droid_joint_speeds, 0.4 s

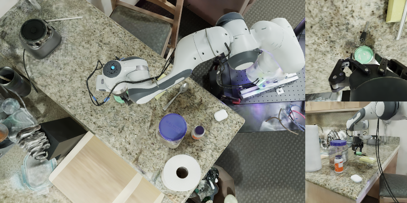R joints 13 42 -3 -73 3 114 -31, 730 145 9, 0 -1 -100, -63 77 0, 84. Camera 601 573 1401, -1 -27 -96, -100 4 0

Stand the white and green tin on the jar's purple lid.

[0.00, 0.00, 0.00, 0.00, 0.00, 0.00, 0.00, 0.68]
